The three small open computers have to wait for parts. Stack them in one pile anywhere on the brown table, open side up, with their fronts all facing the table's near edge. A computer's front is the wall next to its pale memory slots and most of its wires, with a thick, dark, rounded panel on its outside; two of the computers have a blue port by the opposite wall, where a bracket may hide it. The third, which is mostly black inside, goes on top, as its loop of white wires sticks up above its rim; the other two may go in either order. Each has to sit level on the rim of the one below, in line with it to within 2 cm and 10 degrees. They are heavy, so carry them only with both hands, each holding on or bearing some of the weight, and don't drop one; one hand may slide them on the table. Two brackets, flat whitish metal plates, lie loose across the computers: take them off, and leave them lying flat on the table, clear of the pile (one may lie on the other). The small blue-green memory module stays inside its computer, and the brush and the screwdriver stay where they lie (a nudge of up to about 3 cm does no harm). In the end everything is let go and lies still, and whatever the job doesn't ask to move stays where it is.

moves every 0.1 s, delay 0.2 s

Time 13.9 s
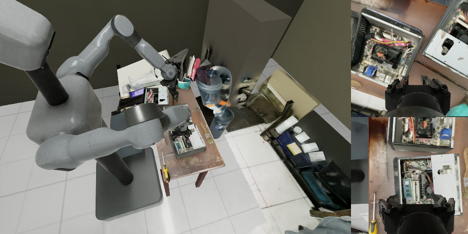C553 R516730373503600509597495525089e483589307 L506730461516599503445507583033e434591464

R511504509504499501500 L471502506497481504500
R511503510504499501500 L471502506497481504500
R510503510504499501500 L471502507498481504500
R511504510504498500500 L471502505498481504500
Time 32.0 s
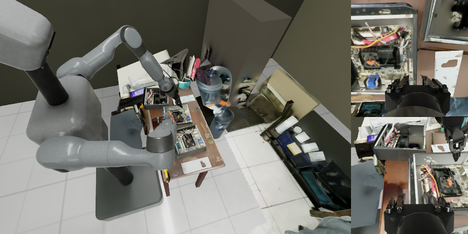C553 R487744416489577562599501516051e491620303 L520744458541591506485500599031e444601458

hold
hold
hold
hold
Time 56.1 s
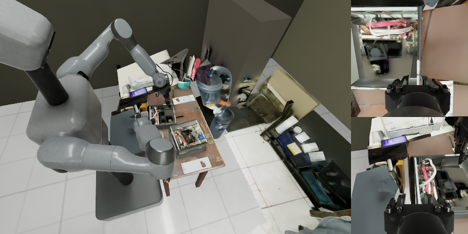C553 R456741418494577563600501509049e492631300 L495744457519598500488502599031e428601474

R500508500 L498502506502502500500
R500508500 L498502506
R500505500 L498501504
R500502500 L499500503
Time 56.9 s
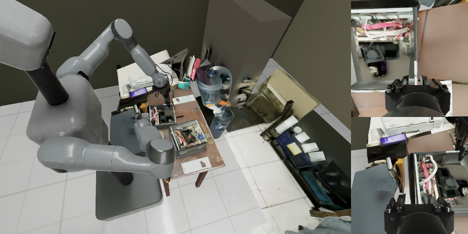C553 R456745418494577563600501509049e492633300 L494744458519598501491501600031e428601474

hold
hold
R501500500500500500460 L500500500500500500469
R500500500500500500460 L500500500500500500469
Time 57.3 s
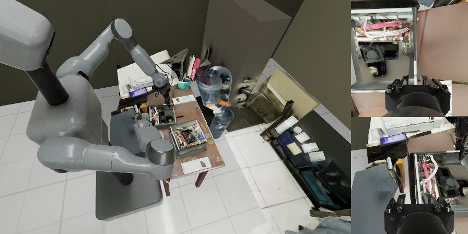C553 R456745418494577563600501509049e491634300 L494744458519598501491500600031e428601474

R500500500500500500471 L500499500500500500480
R499499499500500500484 L500499500500500500494
R499494499500500500484 L500494501500500500494
R500488500500500500484 L501488501500500500494
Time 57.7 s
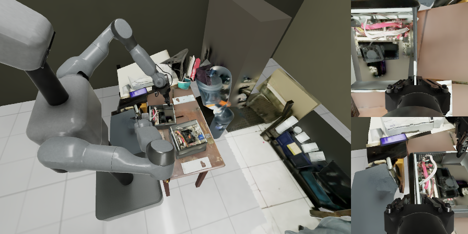C553 R456745418494577563600501509026e491634300 L494744458519598501491500600007e428601474

R502470501 L503469502
R504454501 L504453502
R505446501 L506445502
R505445501 L506445501
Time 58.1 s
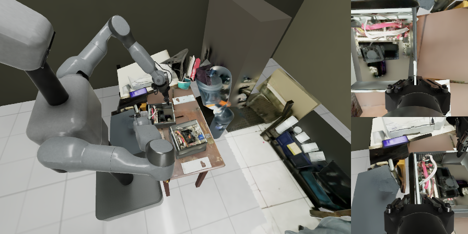C553 R455737418493578563600502509026e491630298 L493737458517599501491501600007e425596474

R504446501 L505446501
R504446501 L505446502
R504466501 L505467502
R504487501 L505487502e497491496
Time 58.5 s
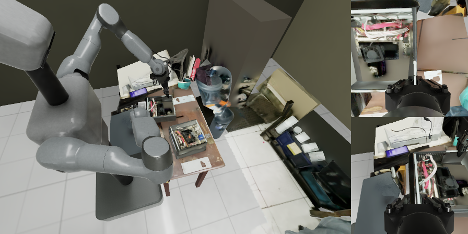C553 R455717418493578563600502509026e490618293 L493716458517599501491501600007e416585474

R501497501 L502498501e502496496
R501497501 L503497502
R502497502 L504497502
R502497502 L504497502
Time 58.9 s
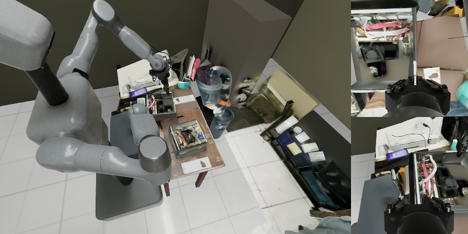C553 R456712417493578563600501509026e490614291 L493711458518598500491501600007e413581473

R501498501 L503497502
R501498501 L503498502
L502499502
hold
hold
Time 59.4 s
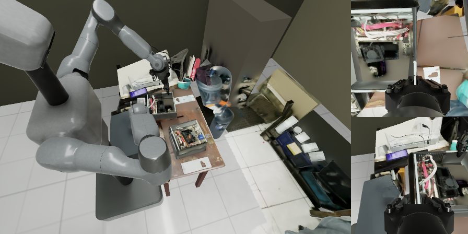C553 R456711418494577563600501509026e489614290 L494711458518598501491501600007e413581473

hold
R507499492500499500490 L507499494
R515498483500498500490 L513498487500498500494
R523499475500498500490 L519497480500497500494
R525499472499498500490e489482471 L521498477e525492477
R526499471499498500490e487481472 L522498476500498499494e526493475
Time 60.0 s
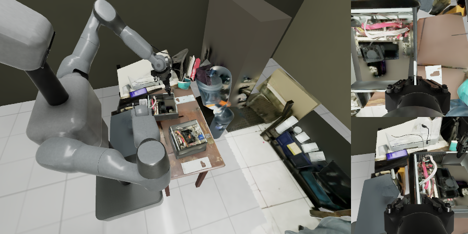C553 R460710414492577563599501511026e488612285 L497710454518598501489501599007e417580470

R517499481 L514498486
R517499481500499500490 L513498486500498500494
R520500476500497500490 L516499481500497500494
R527500471 L522498476500498499494
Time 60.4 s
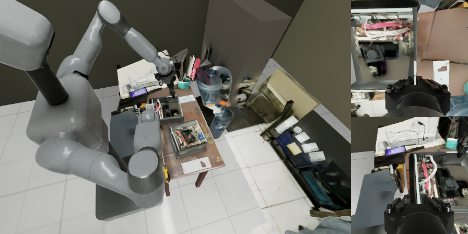C553 R468709405490577563599501515026e484608275 L504709447518598502486501599007e425578462

R517500482 L514499485
R517500482500499500490e492493487 L513499485500498500494
R521501476500497500490e490494484 L516500481500497501494e517502483
R527501470499497500490 L522499476500498500494
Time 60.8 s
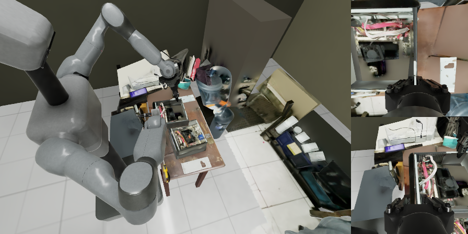C553 R475709396489577563598500518026e480606267 L510709439518598502483501598007e431578456

R517500482 L514499485
R516501482 L513500486500498499494
R520501476500498500490 L516501481500497500494e512512495
R527501471500498500490 L521500476500497499494e515516495
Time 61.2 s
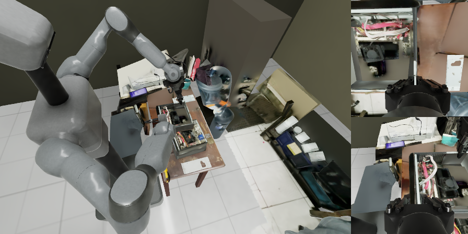C553 R483709388486577562598500521026e476605261 L516708432518598503479501598007e437580450

R518500482 L514499485
R517501482499499501490 L513500485500498500494
R521502476499497501490 L516502481500497501494
R527503471499498500490 L522501476e516521496
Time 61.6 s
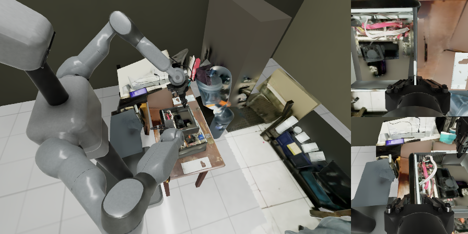C553 R491709379484577562597500524026e473605256 L522708424518598504476501597007e441584448

R517501482 L514500485500499499494e508520508
R516502483500499500490 L512501486499498499494
R517502481 L512502484499497500494
R519503479499499500490 L515501483e511518496
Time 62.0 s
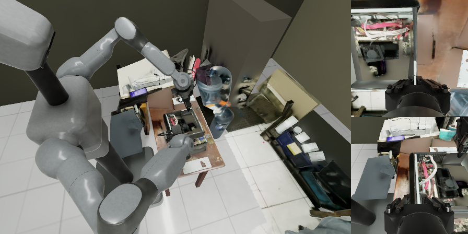C553 R498709371482577561596501528026e471605254 L528709417518598505473500596007e446589446

R516503483 L512501486499498500494e508520503
R513502486500499500490e499505497 L509501489
R508502492 L505501494
R506505494 L503503496
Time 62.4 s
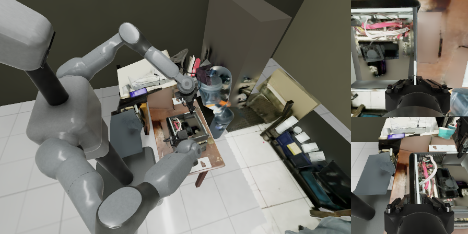C553 R504709364481577560595500530026e471606253 L533709411518598505471500596007e450595444

R505507494 L502505496500499500494e503517507
R505507493 L502506496e504520509
R503506495499500501490 L501505496
R502506497 L501505499
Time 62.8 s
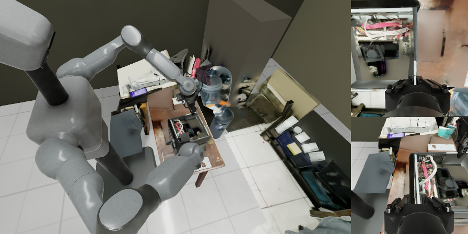C553 R506711362481577561595500531026e471607252 L535710409518598506470500595007e451598444

R502507499 L500506500
R501509499 L499507500e501514507
R501509498 L499507500e501516509
R500506498 L499505499
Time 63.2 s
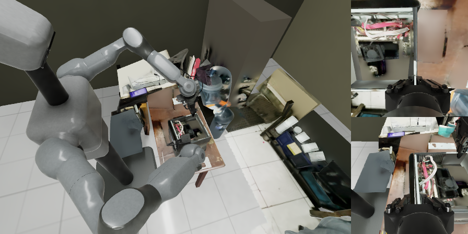C553 R507712361480577561595500531026e471608252 L535712409518598505470500595007e452602445

R500503498 L499502499
R500502499
R500502499
R500502499
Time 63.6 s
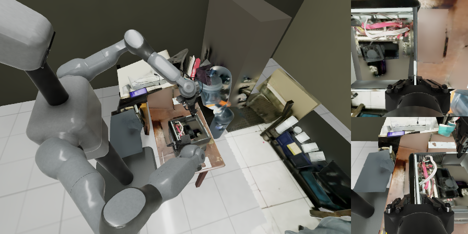C553 R507714361480577560595501531026e471608253 L535714408518598505470501595007e452605447

R500502499
R500502499
R500502499
R500502499
R500502499
R500502499
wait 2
R500500499500500500523 L499499500500500501526
R500499499500500500523 L499498500500500501526
R499482499500499500519 L501482499500499500521
R498465500500499500505 L501466498500500500506e493492508
R495458486 L490461510e482488523
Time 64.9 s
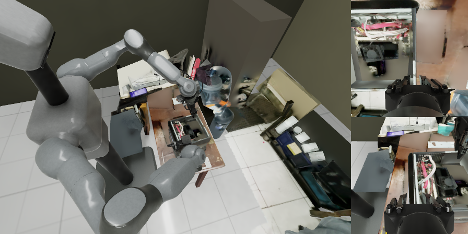C553 R507713360480577560595501530045e471608252 L535712409517598506469500595028e451604448

R490461470 L476467521
R492475468 L475481522
R495486478 L482491512
R494493484 L486498509
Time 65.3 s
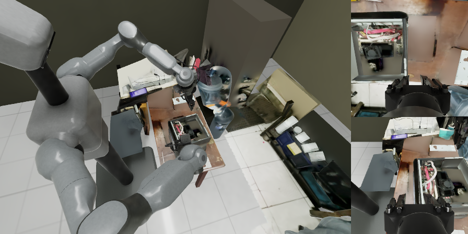C553 R505700353479578560595501531048e463605245 L530698415518598506469500595031e445599456

R494494487 L489499509
R495495490 L491499508
R496496492 L492500506
R496497494 L494500505
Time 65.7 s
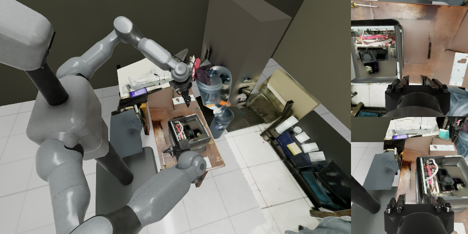C553 R504697346480577560595501531048e457607239 L524696419518598505469500595031e439597461

R496497495 L495501504
R496497495 L496500505
R496497495 L495500505
R496498495 L495500505
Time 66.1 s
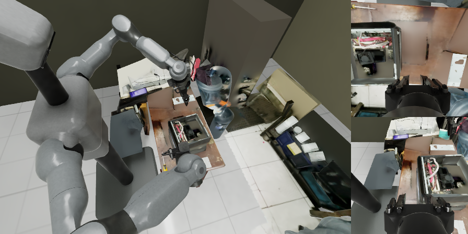C553 R503696343480577560595501531048e455607237 L522695421518598505470500595031e437596463

R496498497 L497501502
R497499500 L499502501
R497499501 L499502500
R497499501 L499502500
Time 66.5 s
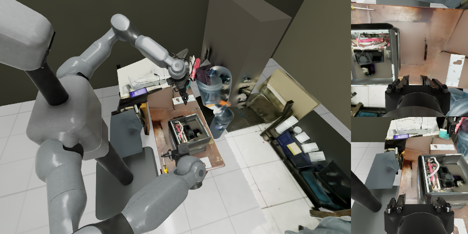C553 R503695341480577560595501530048e453608235 L521694423518598505469500595031e436596465

R497499501 L499502500
R497500501 L500502500
R498500500
Le500504503
Le500504503
hold
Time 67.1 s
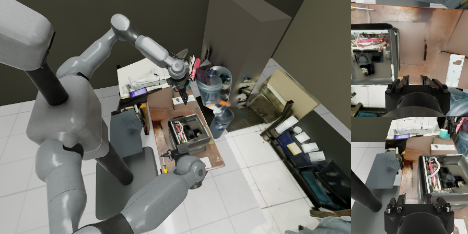C553 R502695341480577560595501531048e453608235 L521695423517598506470500595031e436596465

hold
hold
hold
hold
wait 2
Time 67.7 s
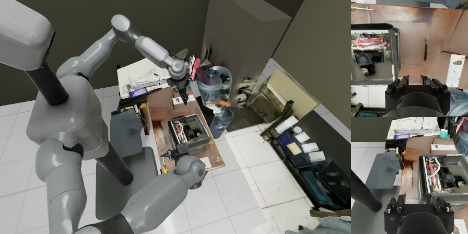C553 R502695341480577560595501531048e453608235 L521695423517598505470500595031e436597465

hold
hold
hold
hold
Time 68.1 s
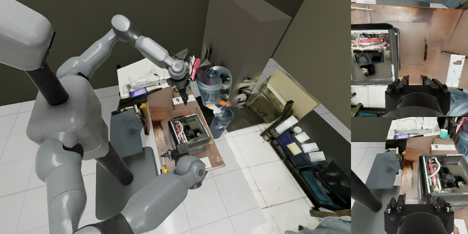C553 R502695341480577560595501531048e453608235 L521695423517598505470500595031e436597465

hold
hold
hold
hold
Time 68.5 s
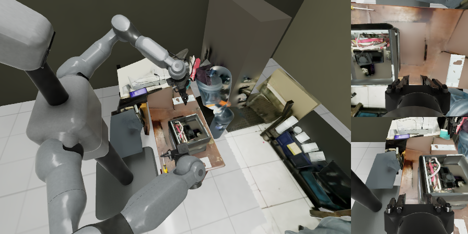C553 R502695341480577560595501531048e453608235 L521695423517598505470500595031e436597465

done
